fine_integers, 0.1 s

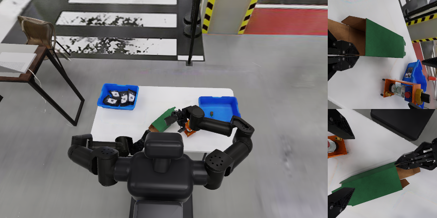R 401 -75 151, 10 25 -96, 87 44 21, 104. L 356 52 61, 65 -51 -56, -65 -76 -4, 3. Camera -150 -28 1323, 50 3 -86, 5 -100 -1
40051,-7536,15092,-15830,-26379,-4151,10400,35556,5202,6089,23868,-9054,12826,256

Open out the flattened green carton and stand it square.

41725,-5395,13950,-15070,-27284,-3163,10352,35894,5871,5790,23892,-8599,12358,0
